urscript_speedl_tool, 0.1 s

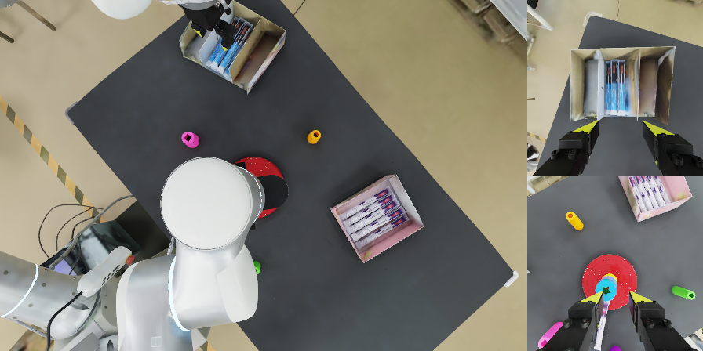R -29 679 -9, 10 100 1, 16 0 -99, 34. L -118 692 365, 0 100 0, 86 0 -51, 59. Camera 845, 0 100 5, 100 0 0

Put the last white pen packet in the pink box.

speedl(in_tool([-0.135, -0.044, -0.009, -0.02, 0.09, 0.13]), a=5) # right
rq_move(149) # right
speedl(in_tool([0.000, 0.000, 0.000, 0.00, 0.00, 0.00]), a=5) # left
rq_move(75) # left
